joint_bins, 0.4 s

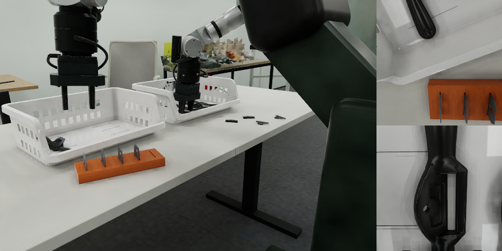R joints -64 -37 73 -64 -58 55 -38, 387 -164 26, 10 0 -99, 0 -100 0, 37. L joints -66 86 -85 -118 63 55 51, 250 335 156, 0 7 -100, -36 -93 -7, 46. Camera -387 640 307, 66 -69 -30, -73 -69 0

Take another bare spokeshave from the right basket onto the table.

129 131 128 134 128 125 125 110 128 128 128 128 128 128 128 133
